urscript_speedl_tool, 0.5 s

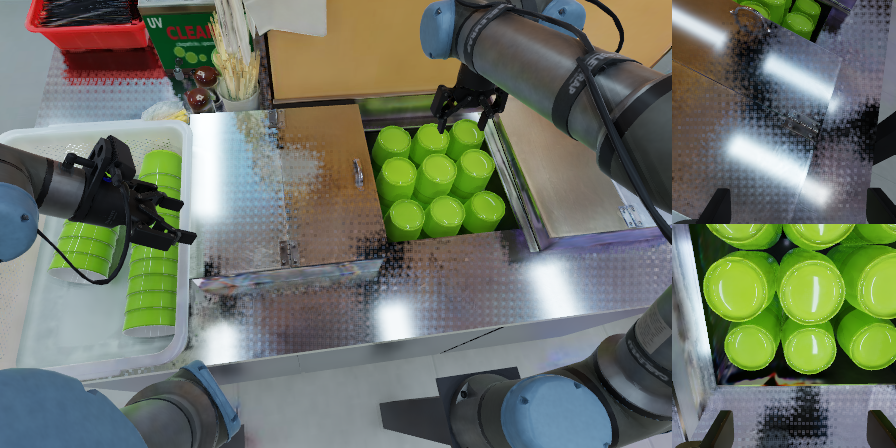R 312 640 545, 4 97 -24, 99 -1 14, 87. L -221 619 296, 69 72 12, 46 -31 -83, 87. Camera 878, 6 90 44, 100 -6 0

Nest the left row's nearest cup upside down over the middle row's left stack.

halt
